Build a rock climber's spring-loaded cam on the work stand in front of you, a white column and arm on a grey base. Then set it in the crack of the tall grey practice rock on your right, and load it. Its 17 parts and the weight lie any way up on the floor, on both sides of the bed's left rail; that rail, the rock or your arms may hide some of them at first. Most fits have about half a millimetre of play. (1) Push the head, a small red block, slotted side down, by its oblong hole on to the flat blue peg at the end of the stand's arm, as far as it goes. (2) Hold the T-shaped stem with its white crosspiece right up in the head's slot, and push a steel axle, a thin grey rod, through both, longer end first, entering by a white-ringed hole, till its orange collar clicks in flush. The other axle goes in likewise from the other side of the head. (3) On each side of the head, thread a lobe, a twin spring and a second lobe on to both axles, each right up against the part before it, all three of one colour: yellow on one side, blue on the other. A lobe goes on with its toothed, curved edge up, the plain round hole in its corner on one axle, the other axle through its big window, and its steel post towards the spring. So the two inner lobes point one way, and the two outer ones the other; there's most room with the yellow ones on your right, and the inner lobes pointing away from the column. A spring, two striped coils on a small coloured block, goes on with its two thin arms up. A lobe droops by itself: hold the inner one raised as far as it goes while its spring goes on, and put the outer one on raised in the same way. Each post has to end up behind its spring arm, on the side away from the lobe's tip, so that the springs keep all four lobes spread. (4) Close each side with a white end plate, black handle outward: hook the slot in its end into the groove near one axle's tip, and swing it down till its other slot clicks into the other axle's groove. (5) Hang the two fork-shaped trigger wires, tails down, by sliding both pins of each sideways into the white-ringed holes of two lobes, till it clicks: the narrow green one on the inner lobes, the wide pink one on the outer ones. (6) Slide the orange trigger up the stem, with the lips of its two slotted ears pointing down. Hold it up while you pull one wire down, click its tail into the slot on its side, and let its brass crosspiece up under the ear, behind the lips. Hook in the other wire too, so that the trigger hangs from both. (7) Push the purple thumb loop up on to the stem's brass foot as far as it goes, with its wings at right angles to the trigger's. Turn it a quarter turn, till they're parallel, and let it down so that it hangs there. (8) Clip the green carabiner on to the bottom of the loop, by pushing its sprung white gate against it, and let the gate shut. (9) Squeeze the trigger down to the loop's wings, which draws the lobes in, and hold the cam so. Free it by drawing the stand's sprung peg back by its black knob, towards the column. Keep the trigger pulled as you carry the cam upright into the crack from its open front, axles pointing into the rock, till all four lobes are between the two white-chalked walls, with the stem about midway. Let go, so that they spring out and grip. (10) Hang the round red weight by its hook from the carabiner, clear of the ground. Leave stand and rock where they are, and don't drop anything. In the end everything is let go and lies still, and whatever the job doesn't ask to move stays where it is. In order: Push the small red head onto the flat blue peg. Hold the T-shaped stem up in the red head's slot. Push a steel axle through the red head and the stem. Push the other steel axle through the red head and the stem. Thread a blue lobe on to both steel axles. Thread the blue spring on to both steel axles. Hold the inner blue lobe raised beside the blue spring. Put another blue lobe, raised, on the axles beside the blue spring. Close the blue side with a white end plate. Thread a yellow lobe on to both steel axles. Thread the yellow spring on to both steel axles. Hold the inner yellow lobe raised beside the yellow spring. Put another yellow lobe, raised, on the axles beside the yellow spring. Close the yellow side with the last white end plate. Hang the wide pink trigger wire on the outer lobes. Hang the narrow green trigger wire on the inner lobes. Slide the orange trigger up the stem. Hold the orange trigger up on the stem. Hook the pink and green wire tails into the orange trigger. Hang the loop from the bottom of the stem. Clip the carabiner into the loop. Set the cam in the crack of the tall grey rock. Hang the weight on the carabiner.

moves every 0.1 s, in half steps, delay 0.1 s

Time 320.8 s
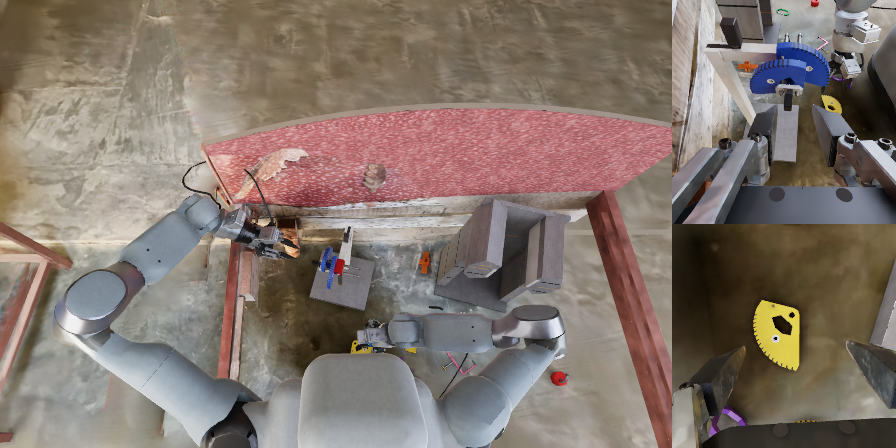C566 R527863295468595502491495599087e625744284 L472773345577563490485503401030e389677283

R500526488496506495500e482506517
R498520495496504498500e482500524
R502516496497502496500
R505516496
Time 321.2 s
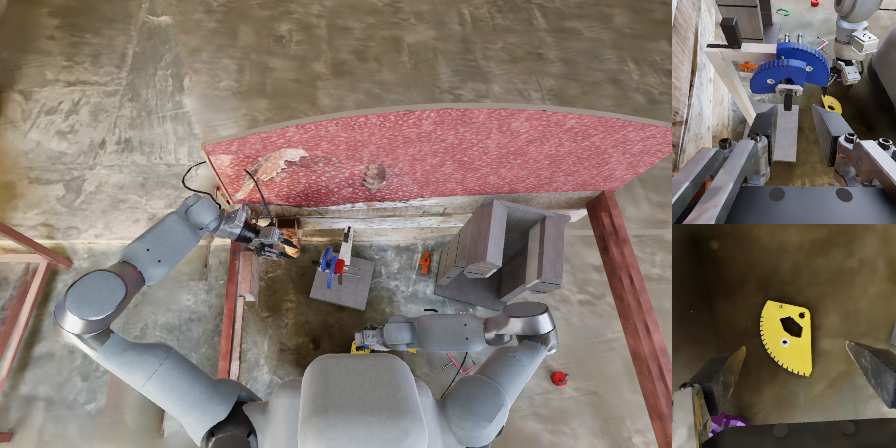C566 R526867293470595500494498600087e622746286 L472773345577563490485503401030e389677283

R498514495498502499500
R499514493498504499500e486498517
R498514495497504496500e482494524
R504508497
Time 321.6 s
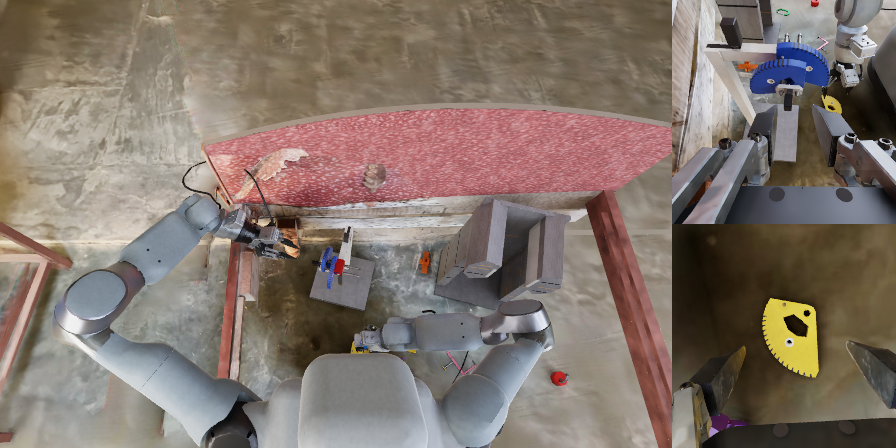C566 R526870292472596499497500600087e620747288 L472773345577563490485503401030e389677283

R504504502
hold
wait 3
R496522498
R490540497
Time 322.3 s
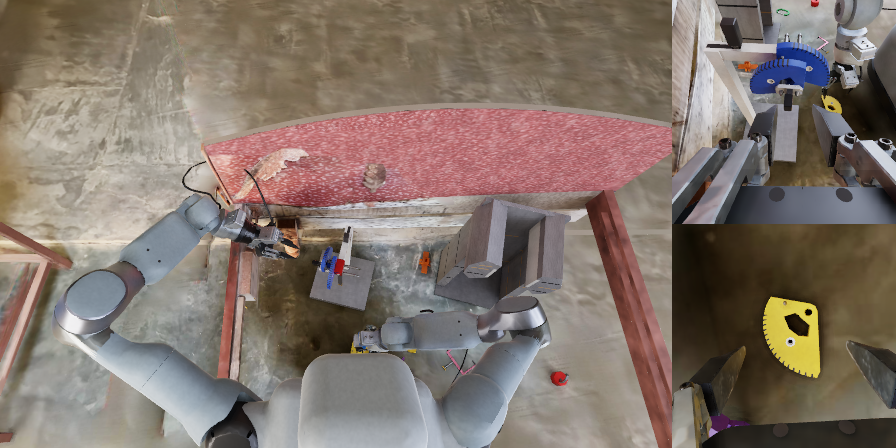C566 R526871292473596499497500600087e618747290 L472773345577563490485503401030e389677283

R489544492499498502500
R494530494e479506518
R497524496e477500522
R496522503
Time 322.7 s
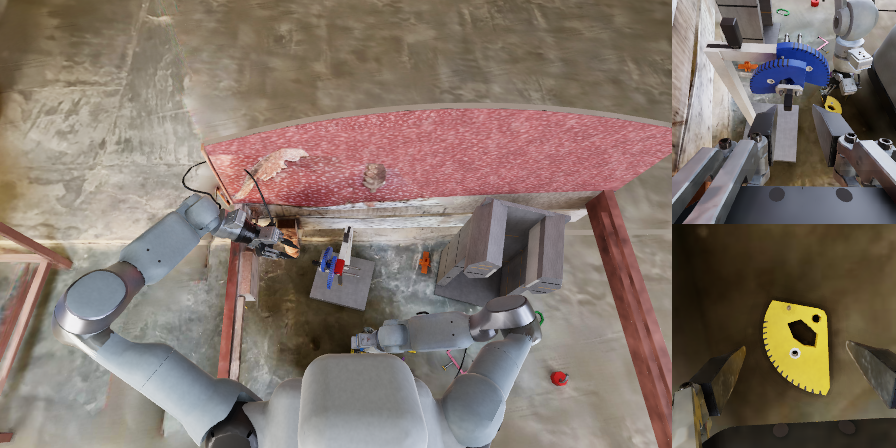C566 R524878291472596498496501600087e614750291 L472773345577563490485503401030e389677283

R497522501
R498520499
R497514496e482498517
R496512498e479494523
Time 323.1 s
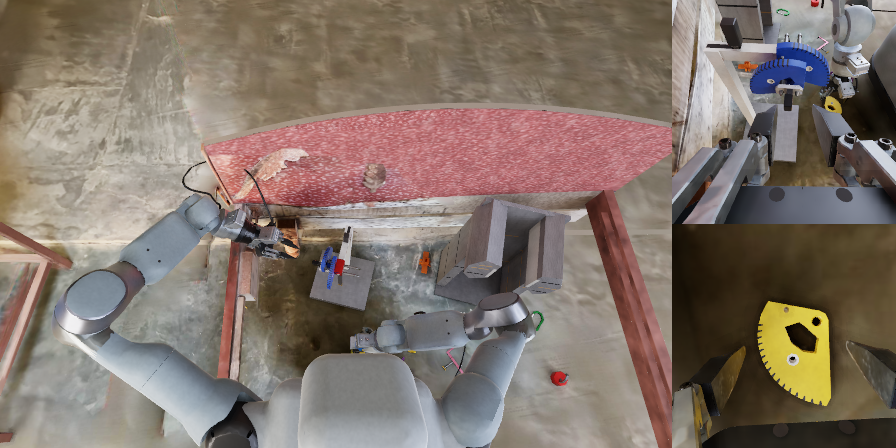C566 R523882291472596499496500600087e611751293 L472773345577563490485503401030e389677283

R497514501
R499516502
R498512499
R499504497e489496512
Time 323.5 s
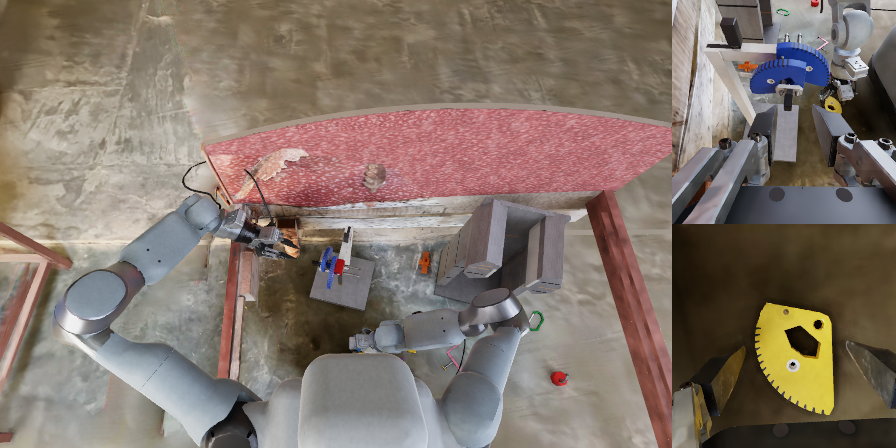C566 R523884292472596499496500600087e608751296 L472773345577563490485503401030e389677283

Re491492513
hold
hold
R496500498
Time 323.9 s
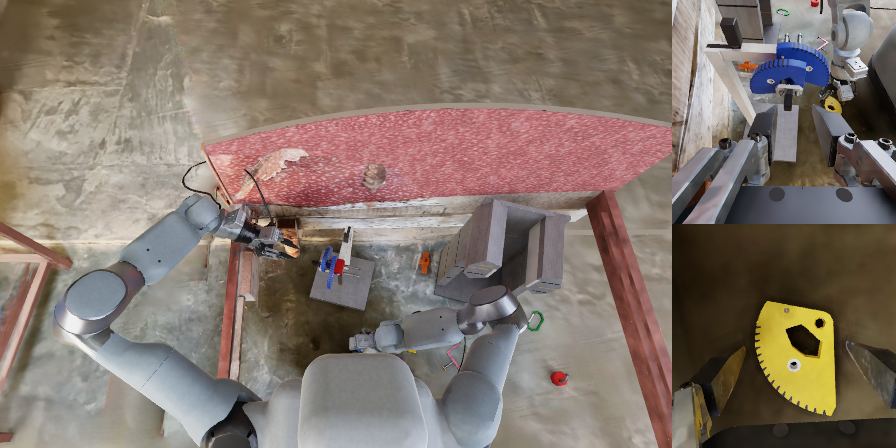C566 R523885291473596499496500600087e607751297 L472773345577563490485503401030e389677283

R496500498
hold
hold
R498500499500500500460
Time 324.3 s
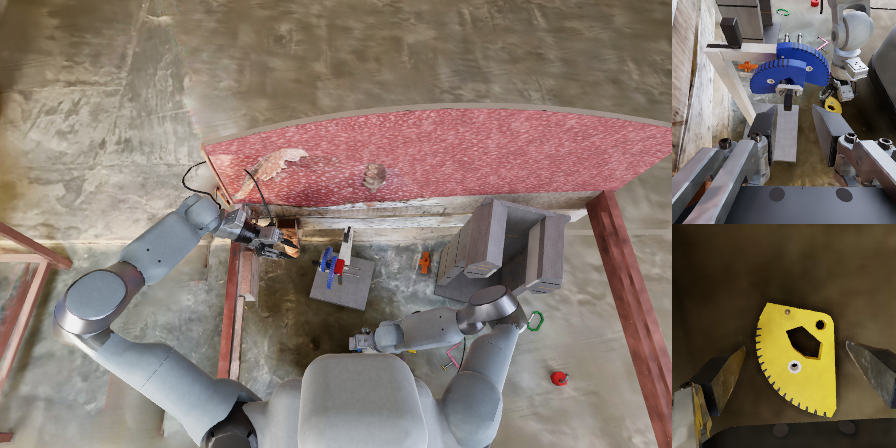C566 R523885291472596499496500600087e607751298 L472773345577563490485503401030e389677283

R500500500500500500460
R500500500500500500460
R501500498500500500460
R501500498500500500460
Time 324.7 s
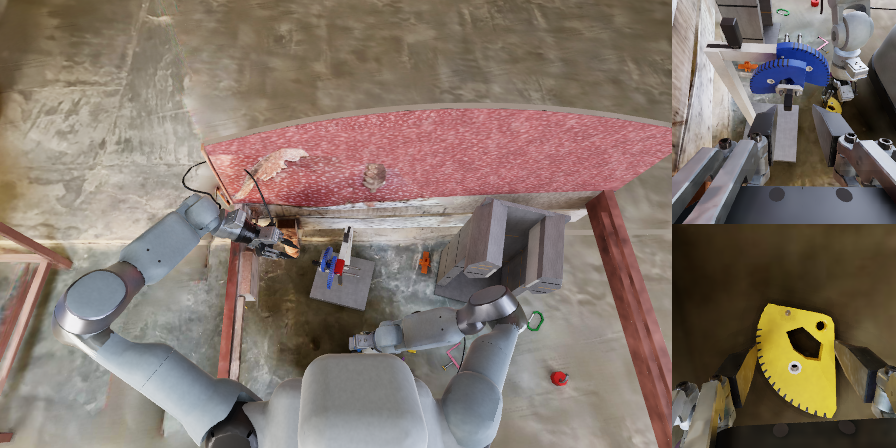C566 R523885291472596499496500600066e607751298 L472773345577563490485503401030e389677283

R501500498500500500460
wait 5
R502484501
R502468501
R501460503
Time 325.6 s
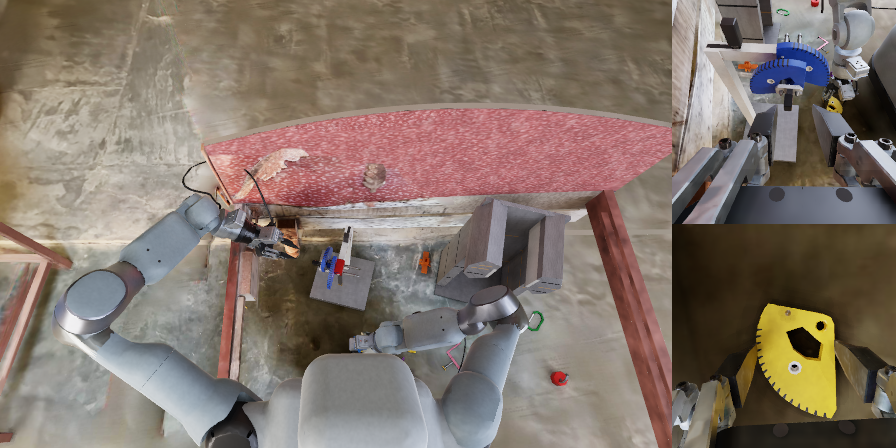C566 R523884291472596498496500600066e607750297 L472773345577563490485503401030e389677283

R499458502
R500458504e502462522
R499458506e497458526
R500456509501500503490
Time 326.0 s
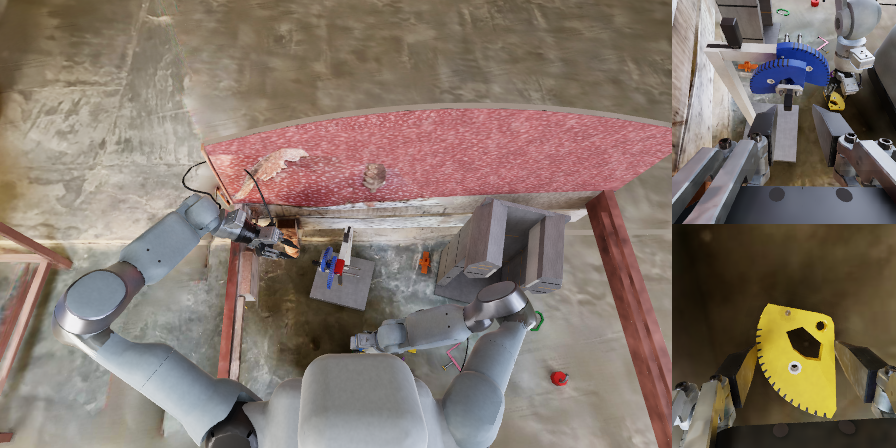C566 R524875291472596499497501600066e611744299 L472773345577563490485503401030e389677283

R499454506499502506490
R500450516497504514490
R497444526495506522490e538442493
R501440539495510529490e549442481
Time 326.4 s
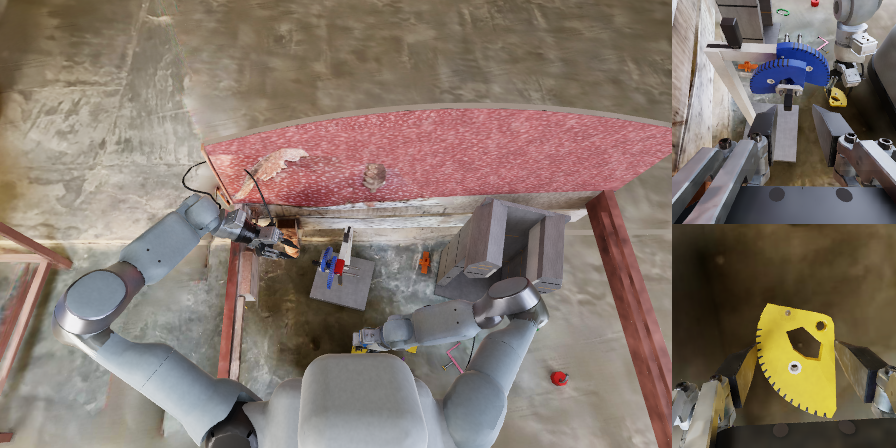C566 R523866293465594497498502600066e615736299 L472773345577563490485503401030e389677283

R503438545495512534490
R503444545495512534490
R499446547495512534490
R497446548497514535490
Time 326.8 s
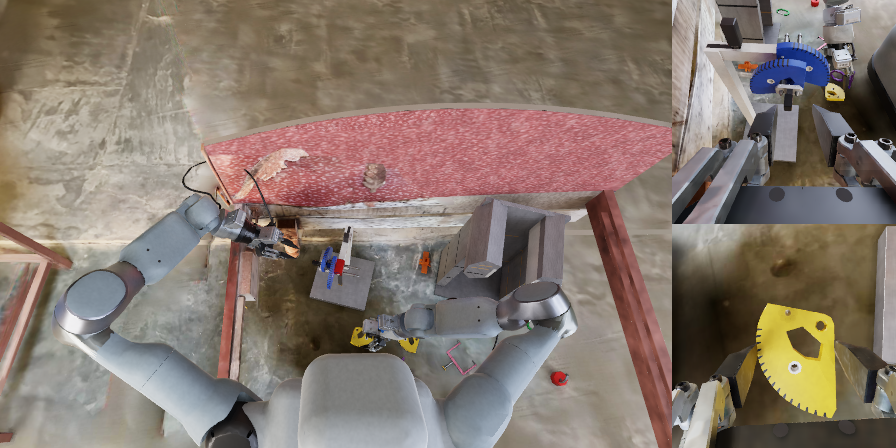C566 R523854299443582496505508600066e625728292 L472773345577563490485503401030e389677283

R497446551500516534490
R498448545500514534490
R499448540497514535490e528510456
R505444541497514535490e527512455
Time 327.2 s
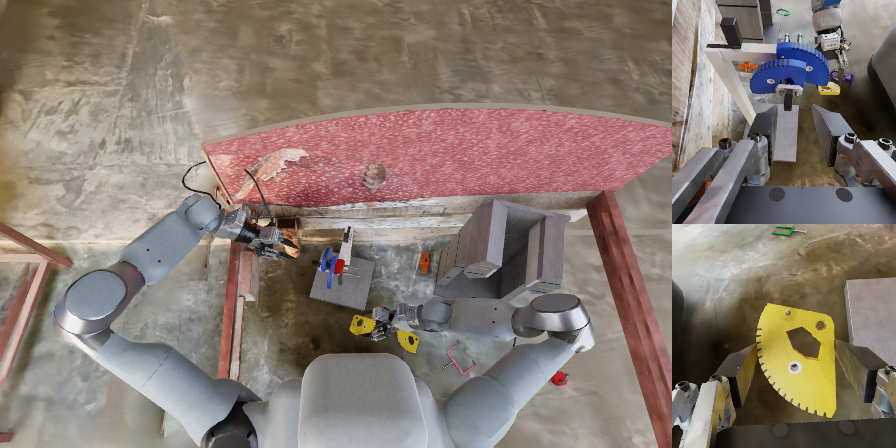C566 R522844307426567501511511599066e631726286 L472773345577563490485503401030e389677283

R507440542499514536490
R510434540499512536490
R513430534497510535490
R518424535494510536490
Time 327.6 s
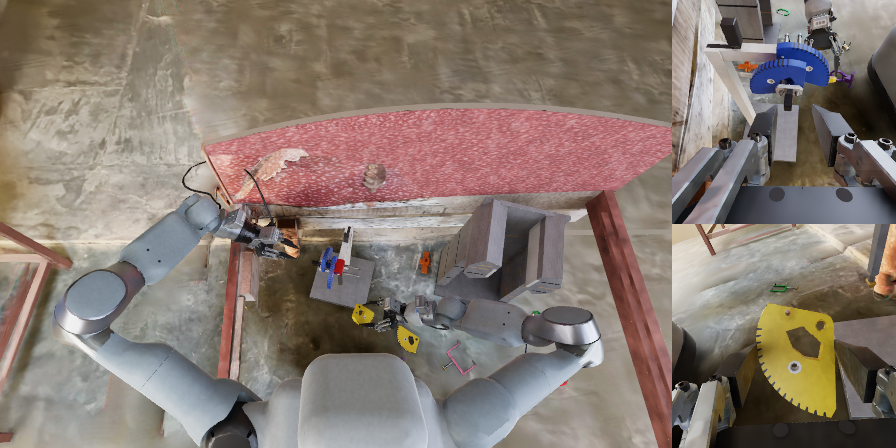C566 R523830314410542507516518597066e636727277 L472773345577563490485503401030e389677283

R519420536494512536490
R519420536497512535490e515516460
R516420534497512535490e513522459
R507422538497514535490
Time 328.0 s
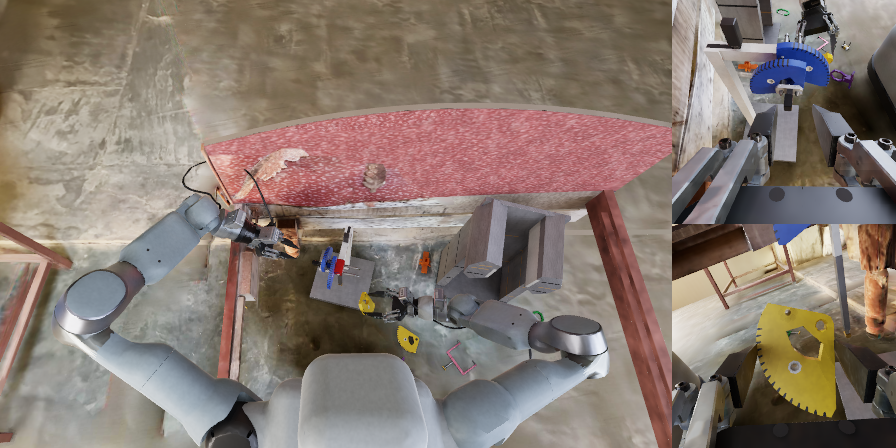C566 R526813320402518513518526595066e638729272 L472773345577563490485503401030e389677283

R502426538499516536490
R493436535500516534490
R485444535500516534490e491548484
R477448538502516533490e485562481
